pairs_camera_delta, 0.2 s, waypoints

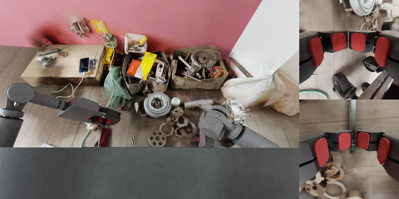R 313 279 920, 10 52 85, -17 85 -50, 2. L -184 127 825, 65 34 68, 76 -29 -58, 1. Base. Camera 948, 0 -51 -86

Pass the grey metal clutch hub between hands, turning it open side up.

R: position x=-20 y=-25 z=-43 rotation rx=-0.1 ry=-0.1 rz=-0.5 grip=-2 | L: position x=+0 y=+0 z=+0 rotation rx=+0.0 ry=+0.0 rz=+0.1 grip=-1 | base forward=+0 left=+0 turn_left=+0.0
